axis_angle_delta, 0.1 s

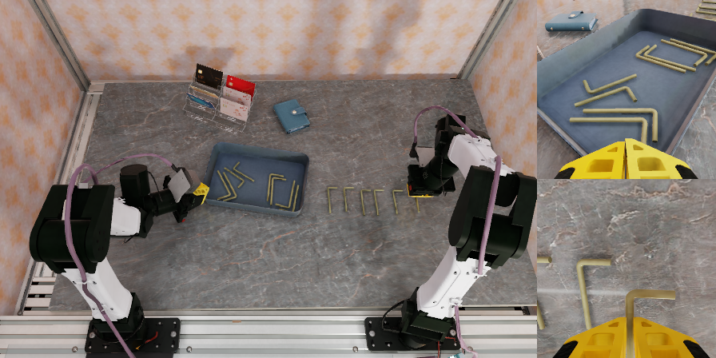R 329 -367 47, 7 9 -99, 0 -100 -9, 4. L 336 169 55, 48 -80 -36, -87 -49 -6, 0. Camera -149 9 952, 50 0 -87, -1 -100 0

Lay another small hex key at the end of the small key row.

right position: 0.8 -0.2 -1.1; rotation: 0.28 -0.96 0.04 3.1; gripper: 0.0
left position: -0.8 0.4 -1.8; rotation: 0.22 0.94 0.28 5.3
